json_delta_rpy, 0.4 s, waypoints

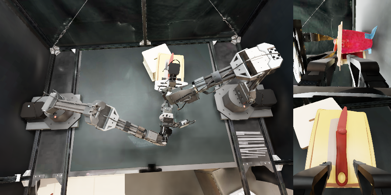R 101 -117 133, 74 -11 -67, -14 -99 1, 37. L 15 -97 97, 97 -25 0, 1 2 -100, 17. Camera -305 9 926, 37 0 -93, -5 -100 -2

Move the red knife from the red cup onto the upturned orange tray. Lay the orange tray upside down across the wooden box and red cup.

{"right": {"position": {"x": 0.0, "y": 0.0, "z": 30.0}, "rotation": {"roll": -0.7, "pitch": -0.1, "yaw": -0.5}, "grip": 0.57}, "left": {"position": {"x": 0.0, "y": 0.6, "z": 1.2}, "rotation": {"roll": 0.3, "pitch": 0.7, "yaw": 0.2}, "grip": 0.26}}
